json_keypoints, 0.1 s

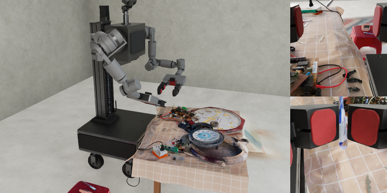R 393 -168 173, 17 87 -47, 98 -18 1, 2. L 384 53 184, 0 -98 -17, -100 1 -5, 106. Base. Camera 952 -1814 861, -35 87 -34, 93 37 0
{"right": {"points": [373.2, -271.7, 229.9, 382.5, -165.9, 173.1, 404.0, -169.9, 173.3]}, "left": {"points": [384.6, 170.8, 204.5, 321.5, 53.4, 180.3, 447.2, 51.8, 187.2]}, "base": [0.0, 0.0, 0.000]}

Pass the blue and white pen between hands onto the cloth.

{"right": {"points": [374.0, -256.0, 236.8, 377.0, -149.7, 180.3, 396.8, -152.0, 180.6]}, "left": {"points": [384.7, 170.9, 204.9, 321.7, 53.4, 180.5, 447.2, 52.0, 187.3]}, "base": [0.0, 0.0, 0.005]}
